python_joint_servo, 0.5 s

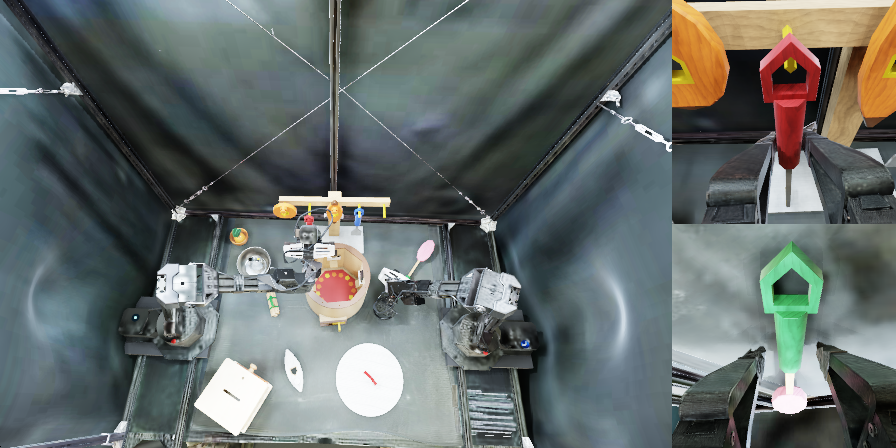R joints -21 10 43 -34 53 -52, 188 -265 18, 38 -32 -87, 57 82 -5, 38. L joints 12 17 7 76 73 -112, 286 70 219, 94 3 -33, 3 -100 0, 17. Camera -204 -17 1252, 44 0 -90, 3 -100 1
right.servo_j([-0.374, 0.176, 0.744, -0.601, 0.927, -0.904])
right.gripper.move(0.038)
left.servo_j([0.211, 0.305, 0.123, 1.319, 1.274, -1.953])
left.gripper.move(0.017)

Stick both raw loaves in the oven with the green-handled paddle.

left.servo_j([0.242, 0.313, 0.099, 1.325, 1.247, -1.938])
left.gripper.move(0.000)
